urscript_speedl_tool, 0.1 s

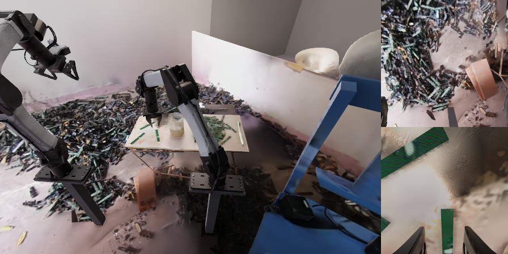R -188 558 719, 0 100 -2, 96 1 27, 33. L -538 294 711, 5 89 45, 100 -1 -9, 98. Camera 599, 0 63 78, 100 0 0

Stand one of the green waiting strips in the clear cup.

speedl(in_tool([-0.002, -0.001, -0.004, 0.00, 0.00, 0.00]), a=5) # right
rq_move(169) # right
speedl(in_tool([0.000, 0.000, 0.000, 0.00, 0.00, 0.00]), a=5) # left
rq_move(0) # left
